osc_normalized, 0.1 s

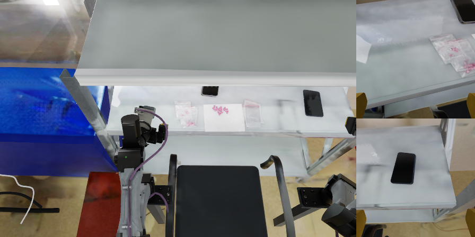R 191 -408 215, 82 0 -58, -2 -100 -3, 93. L 220 336 136, 82 -19 -55, -23 -97 -1, 93. Camera -257 191 993, 50 4 -86, 2 -100 -3

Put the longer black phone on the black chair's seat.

[0.000, 0.000, 0.000, 0.000, 0.000, 0.000, -1.00, 0.050, -0.052, -0.041, 0.000, 0.000, -0.018, -1.00]
